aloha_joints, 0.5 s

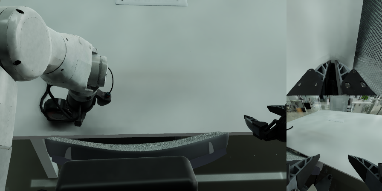R joints -109 -69 137 -114 -7 39 74, 352 -396 143, 73 33 -60, 39 -92 -2, 80. L joints 161 95 -105 -81 -86 23 -28, 425 122 16, 0 16 -99, -100 5 1, 10. Camera -7 12 856, 51 -10 -85, -6 -99 8
[2.804, 1.665, -1.836, -1.413, -1.495, 0.410, -0.489, 0.12, -1.895, -1.204, 2.393, -1.985, -0.124, 0.676, 1.283, 1.00]

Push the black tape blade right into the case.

[2.794, 1.676, -1.794, -1.419, -1.516, 0.377, -0.485, 0.11, -1.895, -1.204, 2.393, -1.985, -0.124, 0.676, 1.283, 1.00]
